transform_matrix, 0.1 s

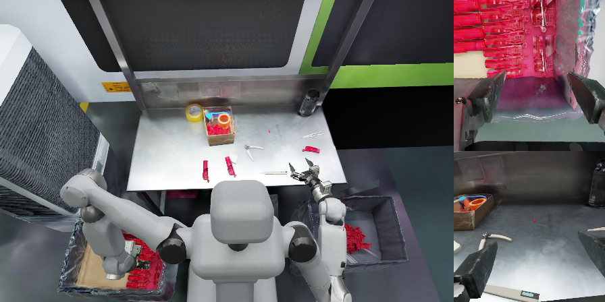R 417 -325 172, 92 28 -27, 29 -96 0, 88. L -24 454 -71, 8 -1 -100, -9 -100 1, 67. Camera -154 38 1262, 50 -1 -86, -1 -100 0
right matrix: 0.262 0.291 0.920 0.417 0.082 -0.957 0.279 -0.325 0.962 0.002 -0.274 0.172; gripper: 0.088
left matrix: 0.993 -0.094 0.076 -0.024 -0.093 -0.996 -0.013 0.454 0.077 0.006 -0.997 -0.071; gripper: 0.067

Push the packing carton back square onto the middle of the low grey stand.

left matrix: 0.992 -0.095 0.082 -0.019 -0.095 -0.995 -0.012 0.460 0.082 0.004 -0.997 -0.068; gripper: 0.066
